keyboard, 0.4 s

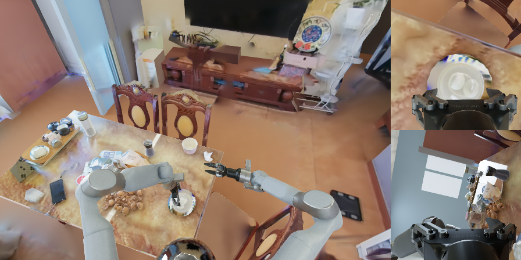R 60 964 628, -96 4 28, 10 97 21, 100. L -76 1186 555, 26 97 1, 4 0 -100, 100. Camera 1263, 1 73 68, 100 -1 0

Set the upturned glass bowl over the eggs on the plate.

L> a42 r61 s2
